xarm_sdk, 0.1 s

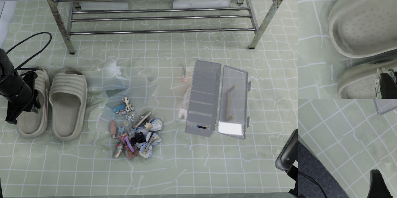R 153 -271 161, 39 12 -91, 78 -57 26, 30. L 320 367 93, 1 -3 -100, 98 -20 2, 11. Camera 9 49 761, 45 0 -89, -1 -100 0
right.set_servo_cartesian([153.2, -271.4, 161.0, 164.1, -18.6, 59.1])
right.set_gripper_position(256)
left.set_servo_cartesian([320.4, 367.0, 92.5, 179.1, 1.5, 78.3])
left.set_gripper_position(96)

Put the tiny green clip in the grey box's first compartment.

right.set_servo_cartesian([153.4, -271.5, 161.0, 164.0, -18.5, 59.2])
left.set_servo_cartesian([339.8, 330.2, 104.3, 177.7, 2.1, 68.1])
left.set_gripper_position(52)
